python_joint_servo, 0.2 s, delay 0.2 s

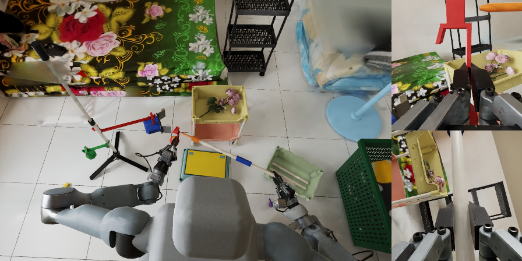R joints 22 -30 -114 119 -40 17 50, 300 -317 473, 89 46 0, 9 -17 98, 15. L joints 32 -23 58 -120 -25 -28 -53, 456 131 474, 92 -36 12, -35 -93 -13, 4. Camera -48 40 1535, 45 1 -89, 6 -100 2
right.servo_j([0.384, -0.528, -1.987, 2.074, -0.694, 0.289, 0.873])
right.gripper.move(0.015)
left.servo_j([0.555, -0.401, 1.016, -2.099, -0.443, -0.490, -0.934])
left.gripper.move(0.004)

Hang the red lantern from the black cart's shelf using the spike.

right.gripper.move(0.000)
left.servo_j([0.557, -0.413, 1.019, -2.100, -0.448, -0.498, -0.922])
left.gripper.move(0.000)
